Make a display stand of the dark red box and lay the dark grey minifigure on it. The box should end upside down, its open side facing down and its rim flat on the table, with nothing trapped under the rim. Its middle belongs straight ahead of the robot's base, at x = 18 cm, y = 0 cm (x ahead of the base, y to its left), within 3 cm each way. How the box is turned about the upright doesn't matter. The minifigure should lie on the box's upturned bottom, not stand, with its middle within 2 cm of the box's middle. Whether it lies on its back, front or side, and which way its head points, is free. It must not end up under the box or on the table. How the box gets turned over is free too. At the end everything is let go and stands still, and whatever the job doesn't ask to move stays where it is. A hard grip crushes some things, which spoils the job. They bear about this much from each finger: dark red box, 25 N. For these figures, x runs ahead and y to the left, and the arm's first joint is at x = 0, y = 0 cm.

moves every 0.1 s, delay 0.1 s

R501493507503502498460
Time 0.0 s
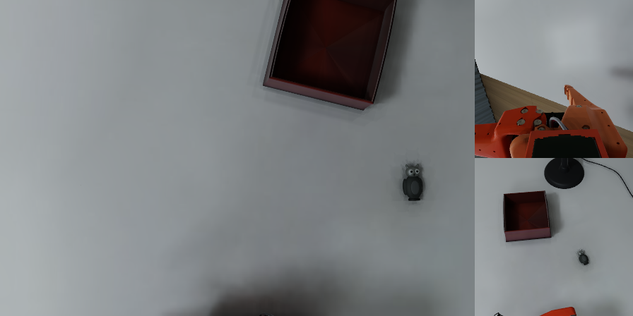C588 R473637204437578505577563489115

R503486514506502496460
R503480524510505493460
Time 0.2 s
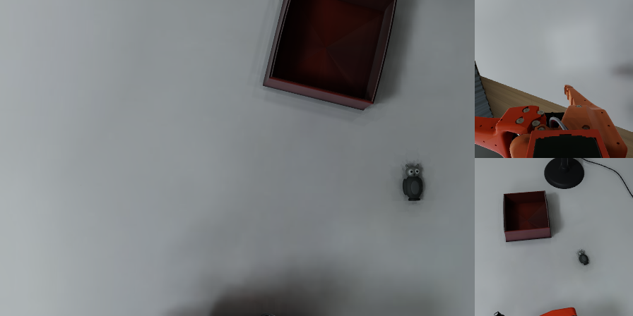C588 R473634207438578509577563490087

R503477529510506490460
R503477533509507488460
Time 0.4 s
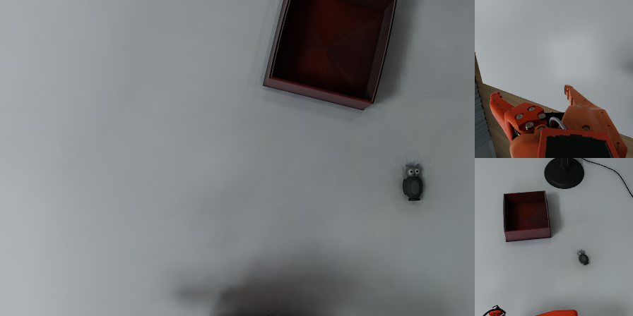C588 R474628215444580520581558492054

R503479536508507488469
R503482539507506487484
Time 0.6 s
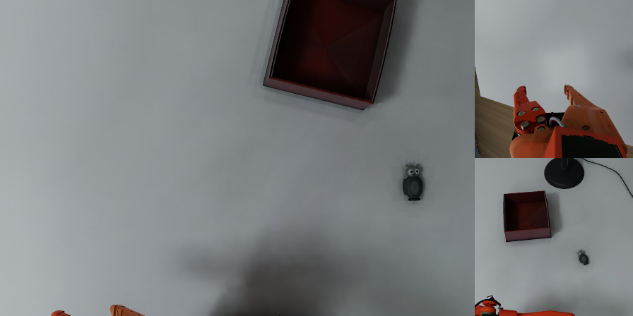C588 R474623222451583528585553492034

R504486540505506487495
R507490544503506487500
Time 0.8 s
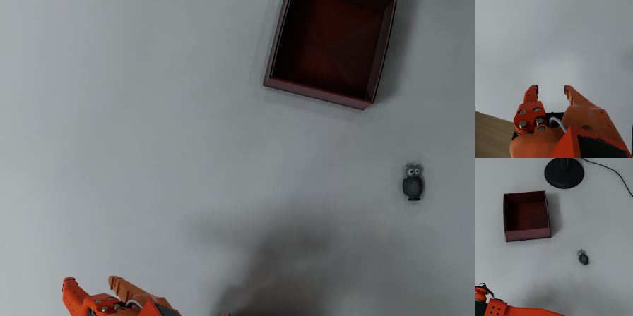C588 R475621228457584532588548491031

R510493546502506487500
R515497548501506487500
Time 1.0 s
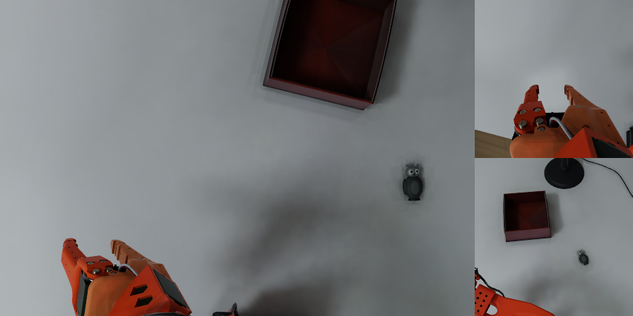C588 R477618238466587536591540489031

R519501549500505487500
R526507549498505487500
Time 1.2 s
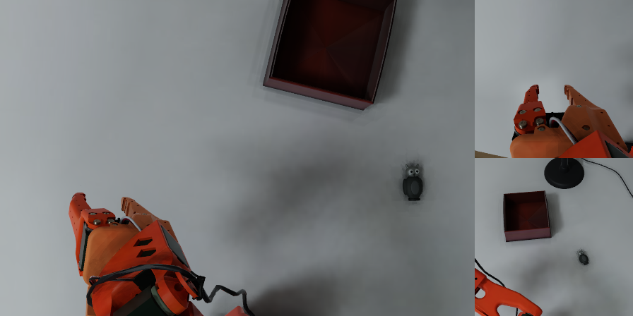C588 R480618248474588539594533487031

R531511548497505488500
R538516544496505489500
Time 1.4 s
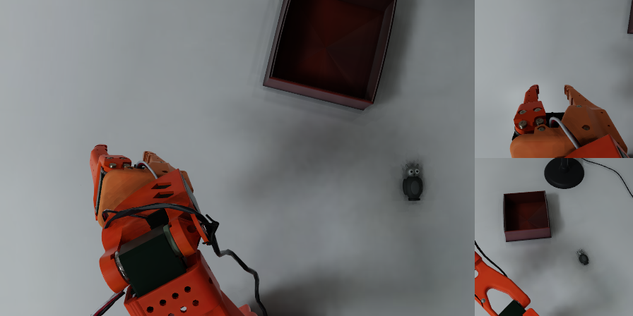C588 R486619258483590539596525484031

R542519540495504490500
R547522534494504491500
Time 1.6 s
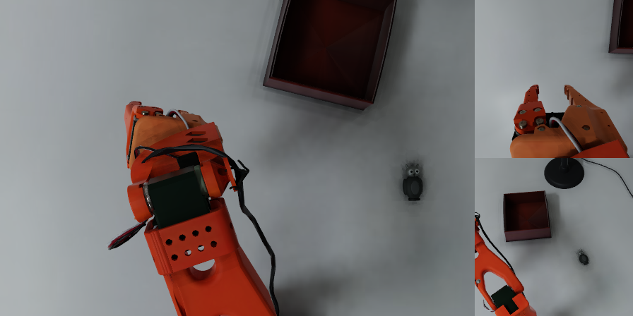C588 R495622266490592538597518482031

R549525528494504492500
R546525519494503494500
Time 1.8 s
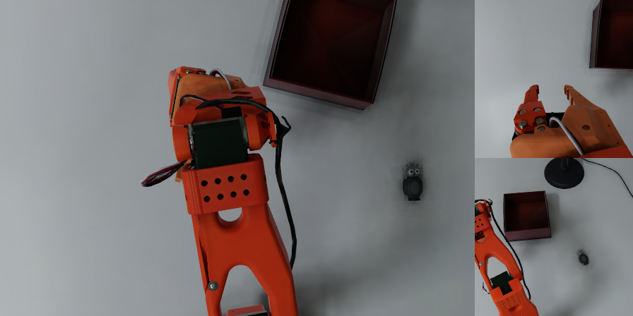C588 R504626272497593536597512479031

R541523513494503495500
R531518508495502497500
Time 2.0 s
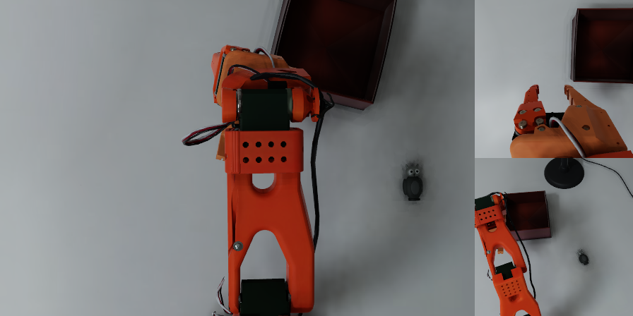C588 R513630275501594533597507476031

R523515504496501498500
R511509501497500499500
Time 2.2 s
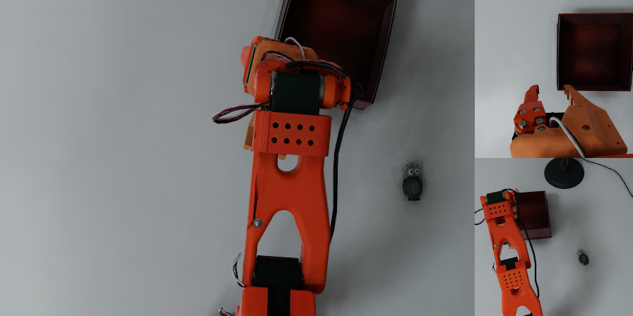C588 R518633276503595531597505475031

R503505500
R499502500
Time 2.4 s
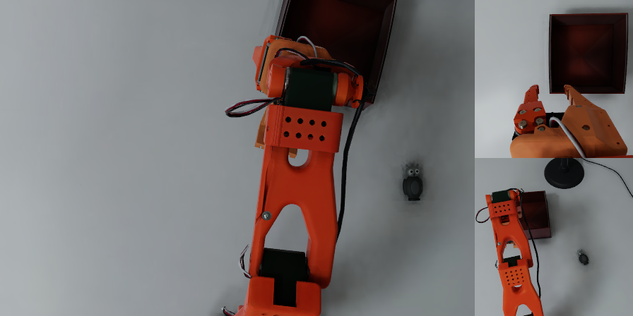C588 R519633276503595531596505474031

R498502499
R499502499
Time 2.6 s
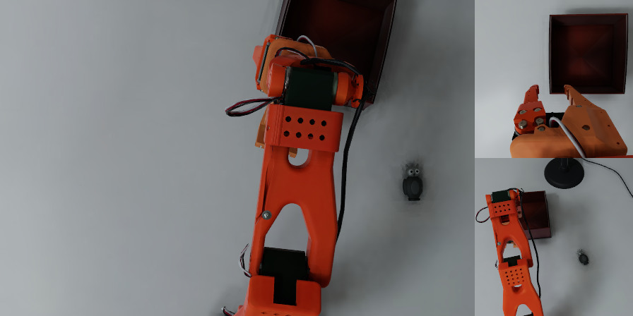C588 R519633276503595531596505474031

R499502499
hold
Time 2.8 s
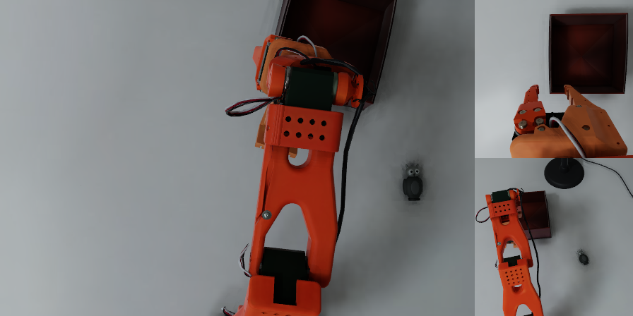C588 R519633276503595530597505474031

hold
hold
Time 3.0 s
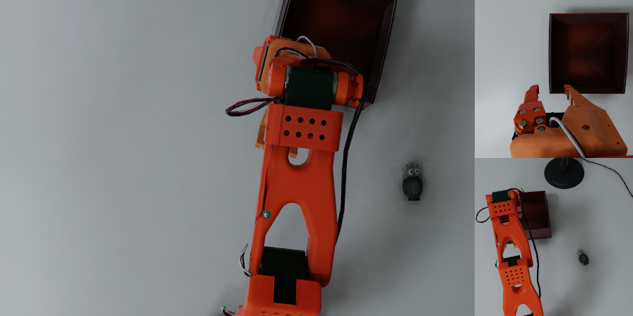C588 R519634277503595530597505475031

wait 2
R497510503
R494518505
R494519505499500501500
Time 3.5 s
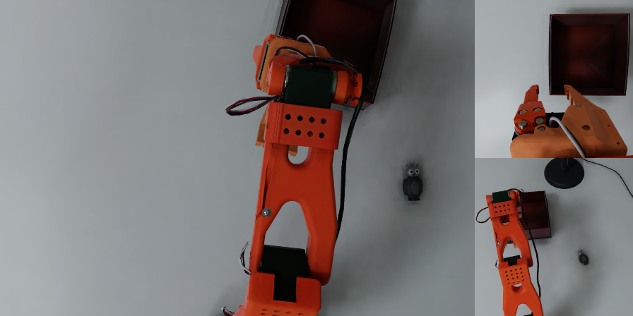C588 R519636278503595532597505475031

R495513501
R498510502
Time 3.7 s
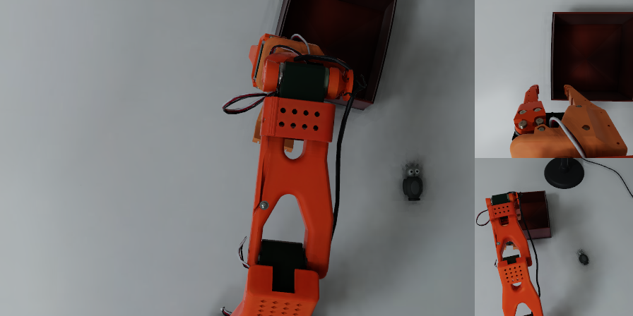C588 R518639278503596528597504476031

R499510503
R498511501499500500500
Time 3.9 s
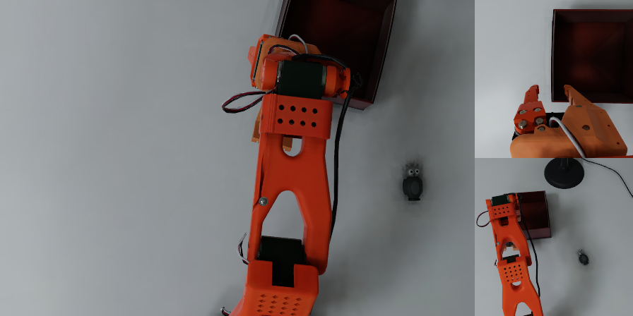C588 R518641279503596529597505476031

R498508501
R499509500
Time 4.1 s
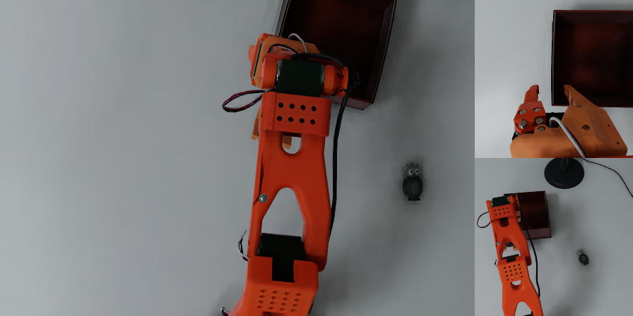C588 R518643278502596528597504476031

R499508501499501500500
R498508501
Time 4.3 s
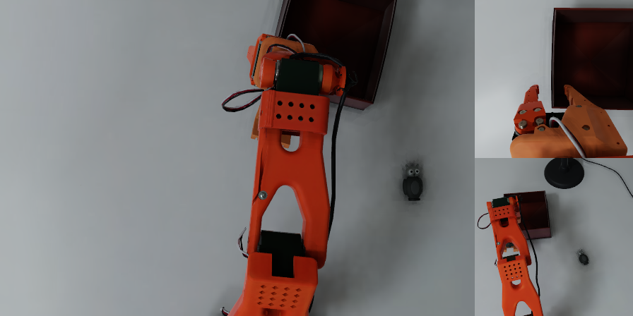C588 R518644279502596528597504476031

R498508500498500500500
R499502501
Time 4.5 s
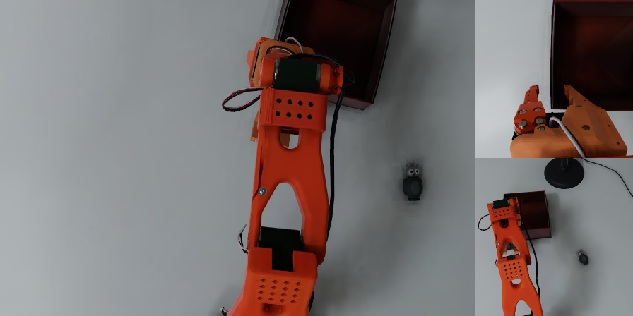C588 R518646278502597525597504476031

hold
R499499502
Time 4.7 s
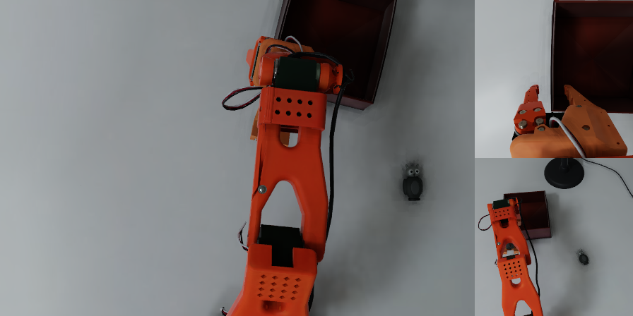C588 R518646279502597526597504476031

hold
hold
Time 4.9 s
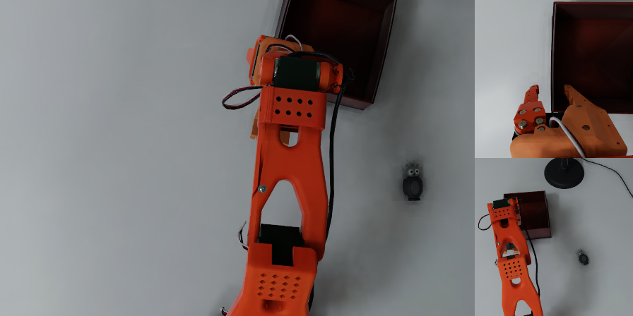C588 R518646279502597526597504476031

hold
hold
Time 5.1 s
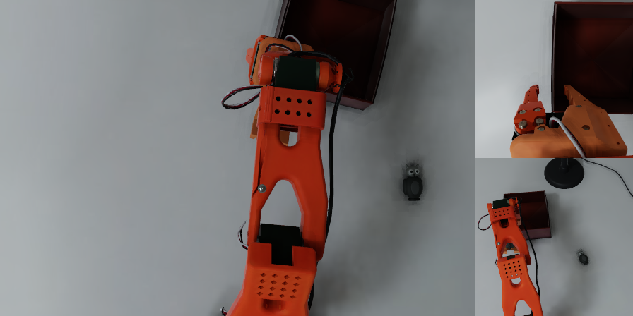C588 R518646279502596526597504476031

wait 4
R500500499500500500493
R500500499500500500493
R500500500500500500485
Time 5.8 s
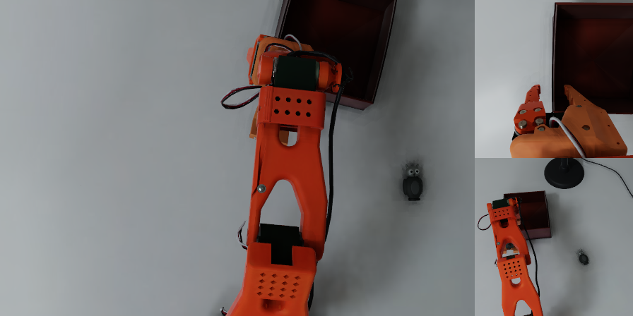C588 R518646279502596526597504476024

R500500500500500500485
R500499500501500500487
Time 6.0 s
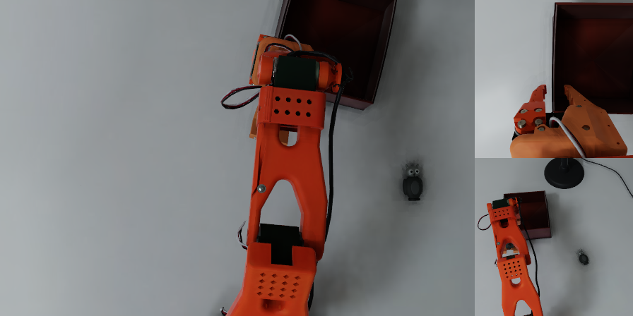C588 R518646279502596526597504476015

R500500500500500500490
R501500500500501500492
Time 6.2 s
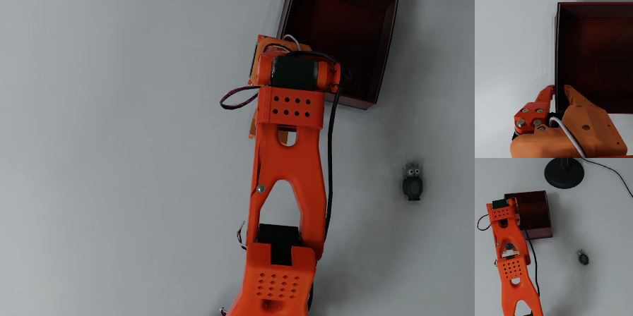C588 R517646279502597526597504477007

R501500500500501500494
hold
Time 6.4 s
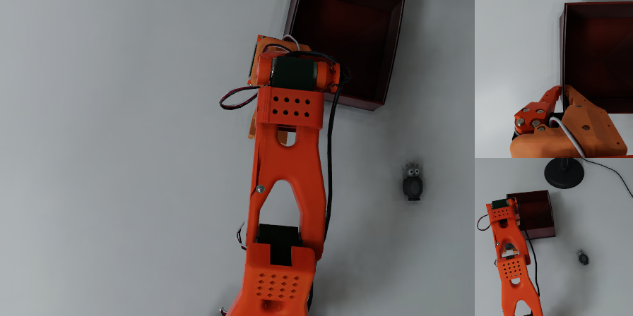C588 R517646279502597526597504477003

hold
hold
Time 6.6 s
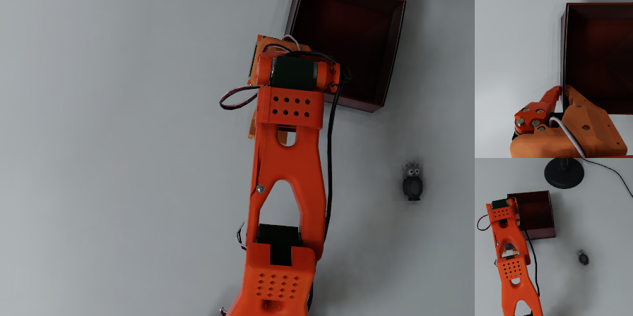C588 R517646279502597526597504477003

R500489500503503501498
R499478500507506501498
R498472500512509502498
